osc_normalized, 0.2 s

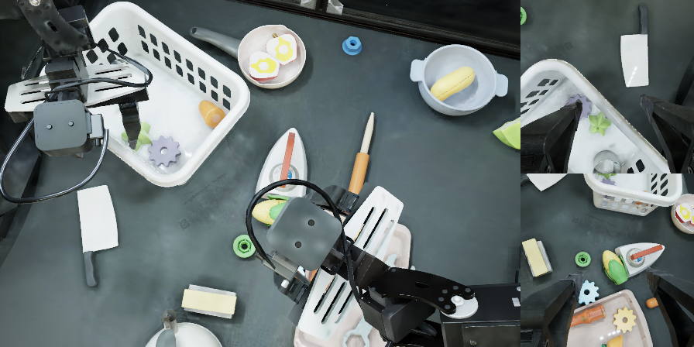R -10 -38 201, 35 60 -72, 93 -30 20, 61. L 46 223 155, -37 -12 -92, -43 90 5, 60. Camera -117 -24 719, 30 7 -95, 24 -97 0

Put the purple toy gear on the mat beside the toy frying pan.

[-0.013, -0.030, -0.159, -0.315, 0.058, 0.176, -1.00, 0.285, -0.068, 0.088, 0.006, 0.019, -0.010, -1.00]
